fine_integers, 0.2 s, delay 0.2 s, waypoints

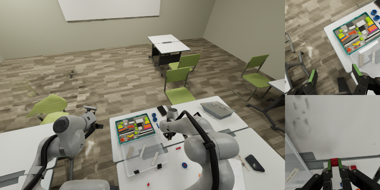R 456 -226 54, -25 -6 -97, 36 -93 -3, 19. L 351 356 395, 49 -1 -87, -2 -100 -1, 88. Camera -55 5 1137, 70 4 -71, 7 -100 1
45640,-22565,5402,30451,5800,-3979,1890,35134,35632,39530,30388,-373,7926,8759

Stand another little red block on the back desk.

47253,-26566,4682,30198,5302,-3996,20,35135,35632,39529,30388,-373,7926,8760
